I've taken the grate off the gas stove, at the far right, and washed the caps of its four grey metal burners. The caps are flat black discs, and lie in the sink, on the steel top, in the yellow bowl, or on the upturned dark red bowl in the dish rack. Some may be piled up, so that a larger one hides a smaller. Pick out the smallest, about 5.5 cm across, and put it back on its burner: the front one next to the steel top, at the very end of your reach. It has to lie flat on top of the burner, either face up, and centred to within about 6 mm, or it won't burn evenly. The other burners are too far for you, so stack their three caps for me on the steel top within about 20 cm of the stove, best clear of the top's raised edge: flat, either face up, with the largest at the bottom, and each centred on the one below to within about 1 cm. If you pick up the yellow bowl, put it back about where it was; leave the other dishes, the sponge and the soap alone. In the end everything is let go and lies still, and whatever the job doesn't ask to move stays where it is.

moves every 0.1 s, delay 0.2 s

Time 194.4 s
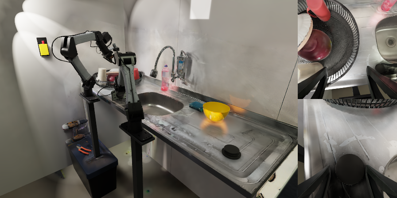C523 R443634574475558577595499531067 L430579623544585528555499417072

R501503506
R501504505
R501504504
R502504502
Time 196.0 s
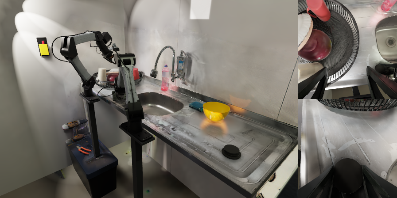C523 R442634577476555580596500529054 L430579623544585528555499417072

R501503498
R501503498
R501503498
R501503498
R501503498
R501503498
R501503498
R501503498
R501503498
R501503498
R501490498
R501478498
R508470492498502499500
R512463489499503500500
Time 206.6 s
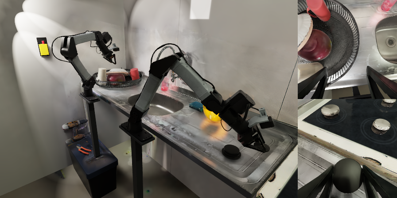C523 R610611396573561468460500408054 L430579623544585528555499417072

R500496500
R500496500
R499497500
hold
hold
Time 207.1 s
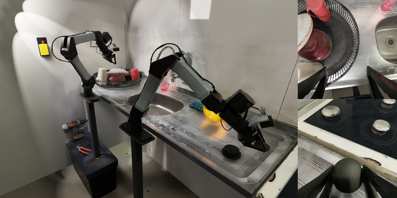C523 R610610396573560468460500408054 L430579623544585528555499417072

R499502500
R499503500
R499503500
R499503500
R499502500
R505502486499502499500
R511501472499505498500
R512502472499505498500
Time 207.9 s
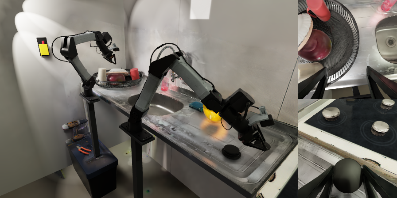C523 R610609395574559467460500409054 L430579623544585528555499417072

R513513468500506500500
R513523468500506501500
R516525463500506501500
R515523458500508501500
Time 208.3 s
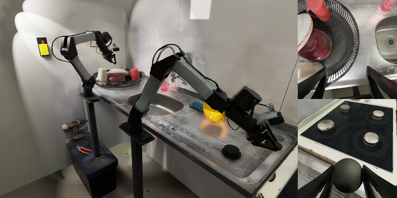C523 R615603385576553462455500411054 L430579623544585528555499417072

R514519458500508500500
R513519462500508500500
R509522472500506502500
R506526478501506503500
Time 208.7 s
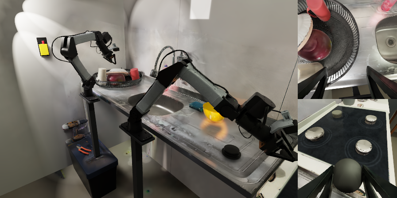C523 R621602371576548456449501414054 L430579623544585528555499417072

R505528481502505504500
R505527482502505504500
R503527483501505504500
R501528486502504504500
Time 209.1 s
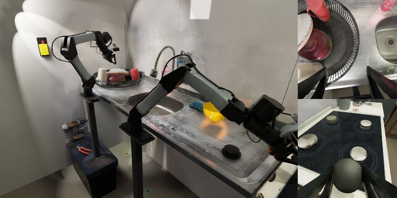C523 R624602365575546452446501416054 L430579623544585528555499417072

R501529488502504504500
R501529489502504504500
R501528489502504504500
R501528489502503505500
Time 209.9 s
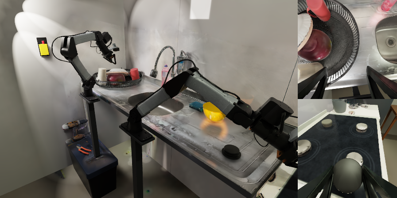C523 R626601360574545449443501418054 L430579623544585528555499417072

R498530497502502505500
R498530497502502505500
R498527498502502504500
R498516499501501503500
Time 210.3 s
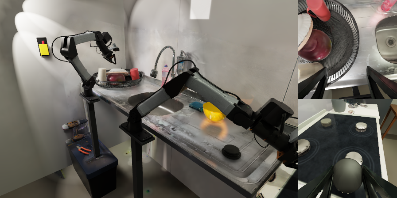C523 R626605359572546449442500418054 L430579623544585528555499417072

R499504500
R500497500
R500497500
R500497500
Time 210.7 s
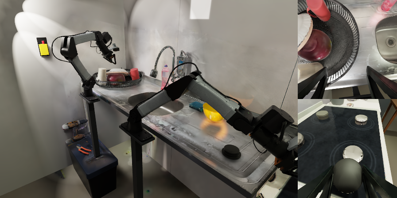C523 R625610359570549449441500419054 L430579623544585528555499417072

R500497500
R500497500
R500497500
R500497500
R500497500
R500497500
R500497500
R500497500
R500497500
R500497501
R501498501
R501498501
R500498501
R501498501
R507500493
R513503485499500498500
R520508477
R519524475
R513538480502500503500
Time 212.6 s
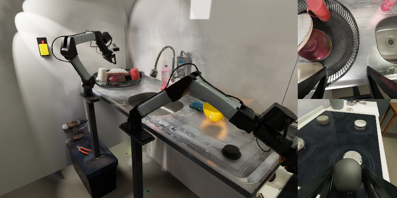C523 R629603355573543446441500419054 L430579623544585528555499417072

R509544488504499505500
R508540493504499505500
R509531495503498504500
R507525495502498503500
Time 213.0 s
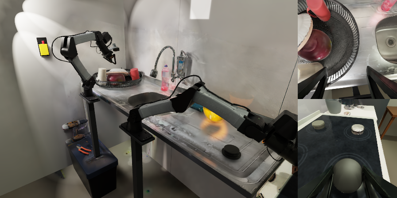C523 R633609348572543446440500420054 L430579623544585528555499417072

R504524498502498503500
R503527498502499504500
R503530498502499504500
R503531498502499504500
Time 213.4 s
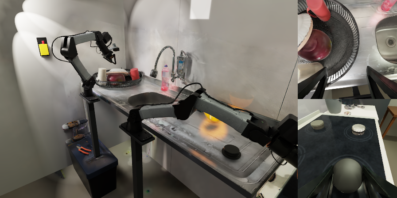C523 R635610346572542446440500420054 L430579623544585528555499417072

R502533498502499504500
R501530500502499504500
R500526500502499504500
R500523501502499504500
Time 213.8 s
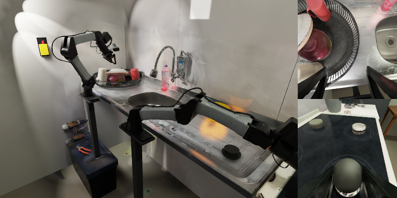C523 R637612345572542446440500420054 L430579623544585528555499417072

R500521500502499503500
R500521500502499503500
R499523501502499503500
R499523501502499503500
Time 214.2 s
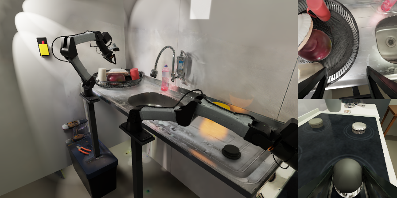C523 R637612345572543446440500420054 L430579623544585528555499417072

R499517501501499503500
R500510501
R500505501
hold
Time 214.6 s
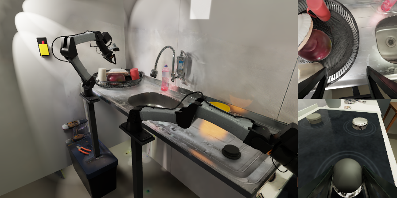C523 R636618345572545447440500420054 L430579623544585528555499417072

hold
R500500501501500500519
R500501501501500500519
R500500501500500500511
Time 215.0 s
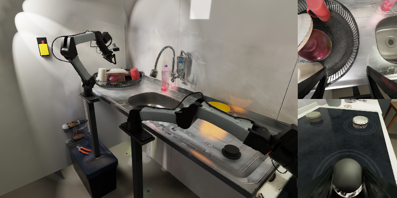C523 R637618346572545447441500419061 L430579623544585528555499417072

hold
hold
hold
R497489502
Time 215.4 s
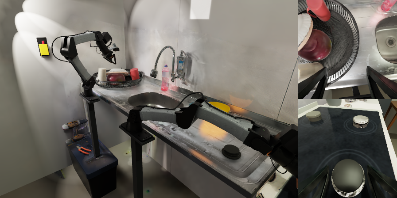C523 R636619346571546447441500419072 L430579623544585528555499417072

R495478503
R487460509
R482431512496500495500
R487428509495500493500
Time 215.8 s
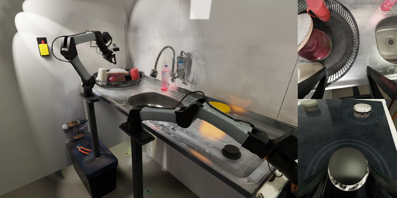C523 R633626348568553450441500419072 L430579623544585528555499417072

R494428504493500490500
R497443502493500490500
R492465506496500494500
R492472506497500496500
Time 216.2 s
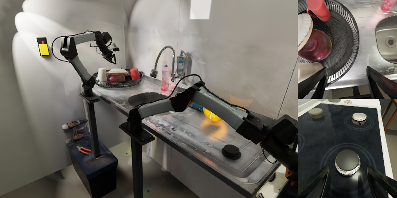C523 R629612351570550448441500419072 L430579623544585528555499417072

R494467504497500495500
R496460503496500494500
R496455503495500493500
R496455502495500493500
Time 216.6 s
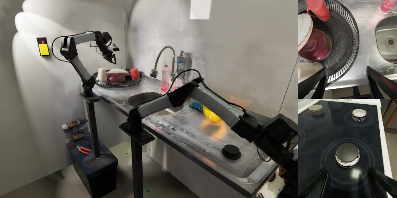C523 R625615354568553450441500419072 L430579623544585528555499417072

R497458502495500493500
R499462501496500493500
R500467500496500494500
R501468499496500494500
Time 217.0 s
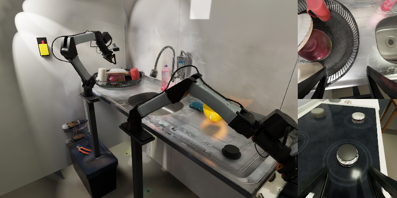C523 R624611355569551449441500419072 L430579623544585528555499417072

R501468499496500495500
R501468499496500495500
R501468499496500495500
R501471499497500495500
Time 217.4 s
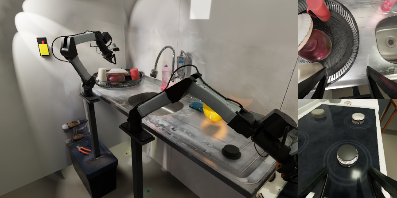C523 R624610355570550449441500419072 L430579623544585528555499417072

R501479499497500496500
R500492500
R500503500
R499509500
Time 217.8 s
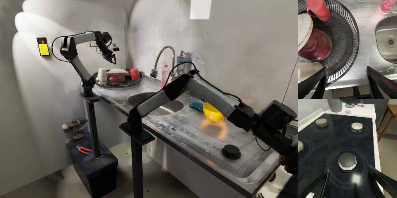C523 R625601354572544447441500419072 L430579623544585528555499417072

R500508500
R500508500
R500508500
R500507500
R500508500
R500507500
R500507500
R500507500
R500507500
R500506500
R500506500
R500505500
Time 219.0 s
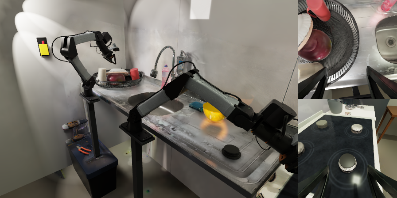C523 R624601354572544447441500419072 L430579623544585528555499417072

R500505500
R500503500
hold
hold
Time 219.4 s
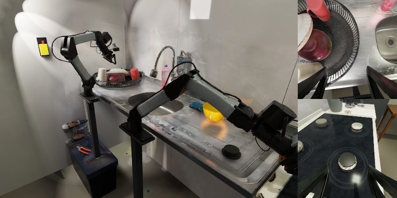C523 R624603354572545447441500419072 L430579623544585528555499417072

hold
hold
hold
hold
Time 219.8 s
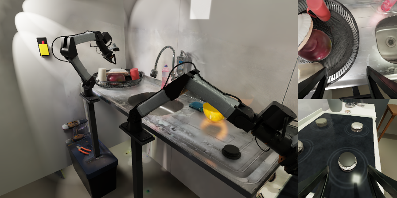C523 R624603354572545447441500419072 L430579623544585528555499417072

hold
hold
hold
hold
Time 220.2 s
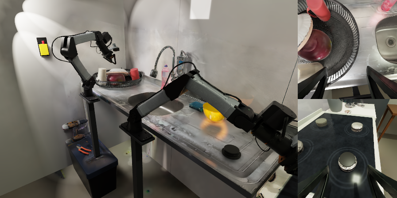C523 R624603354572545447441500419072 L430579623544585528555499417072

hold
hold
hold
hold
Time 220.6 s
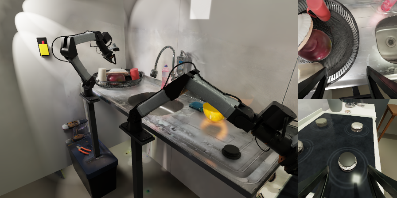C523 R624603354572545447441500419072 L430579623544585528555499417072

done
